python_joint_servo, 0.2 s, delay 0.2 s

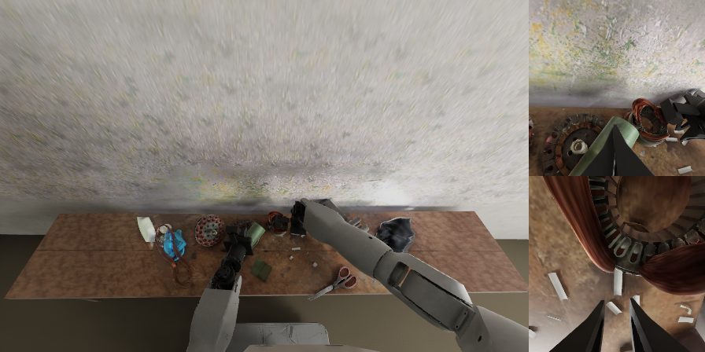R joints -29 -21 60 61 31 -39 58, 534 -95 48, 0 0 -100, 99 -12 0, 24. L joints -24 4 -8 -100 14 7 2, 474 133 199, 91 -21 -35, -13 -96 24, 0. Torso joints -289. Base. Camera 161 60 968, 60 0 -80, 0 -100 0
right.servo_j([-0.507, -0.358, 1.040, 1.068, 0.533, -0.675, 1.019])
right.gripper.move(0.024)
left.servo_j([-0.414, 0.075, -0.140, -1.750, 0.242, 0.130, 0.040])
left.gripper.move(0.000)
torso.move(-0.289)
base.move(0.000, 0.000, 0.000)

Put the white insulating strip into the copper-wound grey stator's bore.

right.servo_j([-0.503, -0.326, 1.036, 0.996, 0.532, -0.639, 0.981])
right.gripper.move(0.025)
